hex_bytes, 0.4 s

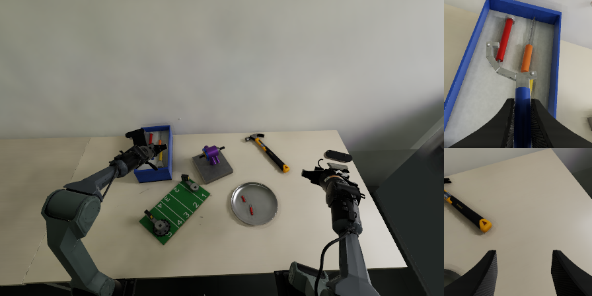R 349 630 414, 25 65 72, 94 1 -33, 47. L -305 723 596, -10 70 71, 95 -14 27, 13. Camera 895, 0 77 64, 100 0 0

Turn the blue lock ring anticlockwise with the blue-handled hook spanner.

80080080080080080088A7BA6BC9A28DB81DA90FFF
